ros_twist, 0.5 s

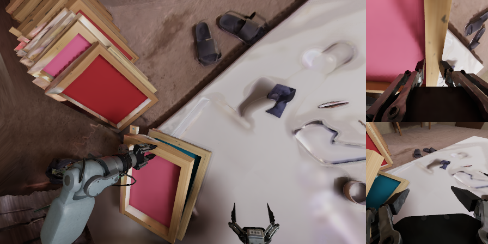R 308 -219 223, 82 9 -57, 12 -99 0, 101. L 469 137 238, 31 -28 -91, 88 -29 38, 32. Camera 450 -213 951, 17 32 -93, 5 -95 -31

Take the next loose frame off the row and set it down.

right_twist: {linear: {x: 0.000, y: 0.000, z: 0.000}, angular: {x: 0.00, y: 0.00, z: 0.00}}
right_gripper: {position: 0.101}
left_twist: {linear: {x: 0.051, y: -0.015, z: -0.130}, angular: {x: 0.10, y: 0.32, z: 0.00}}
left_gripper: {position: 0.000}
